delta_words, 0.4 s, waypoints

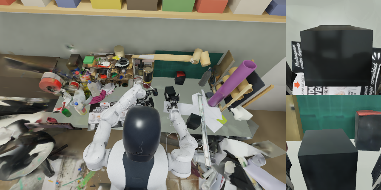R 317 1128 759, -2 -24 97, 100 0 2, 119. L 83 1121 654, 48 87 9, 21 -1 -98, 119. Camera 1281, 1 84 54, 100 -1 0

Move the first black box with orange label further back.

R left 38 up 22 near 37 tipnear 11 ccw 2 open 1 L left 42 up 32 near 14 tipaway 1 ccw 6 tipright 2 open 1
